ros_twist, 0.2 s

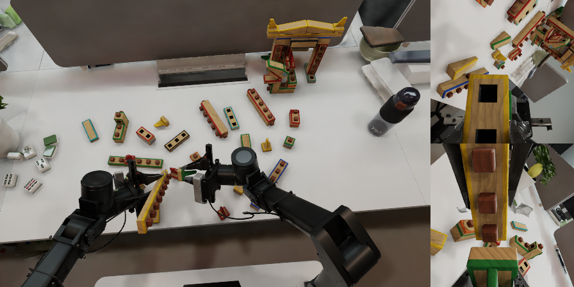R 328 52 171, 18 97 -18, 71 0 70, 31. L 298 113 193, 51 -69 -51, 71 0 70, 31. Camera 39 -28 903, 46 -1 -89, -7 -100 -2

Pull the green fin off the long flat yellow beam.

right_twist: {linear: {x: 0.059, y: -0.101, z: 0.013}, angular: {x: -0.10, y: 0.27, z: -0.36}}
right_gripper: {position: 0.020}
left_twist: {linear: {x: -0.027, y: 0.193, z: -0.090}, angular: {x: 0.77, y: 0.40, z: 0.74}}
left_gripper: {position: 0.020}
